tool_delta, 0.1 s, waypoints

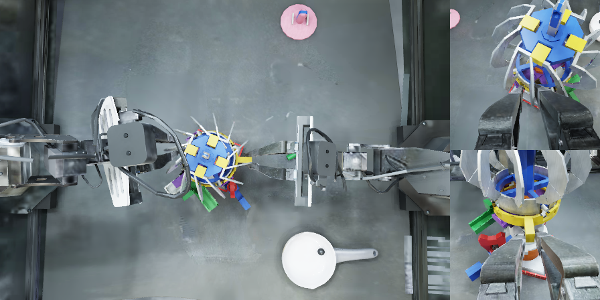R 46 564 15, -96 28 3, 3 0 100, 10. L -84 505 33, 72 68 12, 17 0 -99, 9. Camera 721, 0 100 6, 100 0 0

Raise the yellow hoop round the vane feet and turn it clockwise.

R498501501500499500490 L501500500500499500499
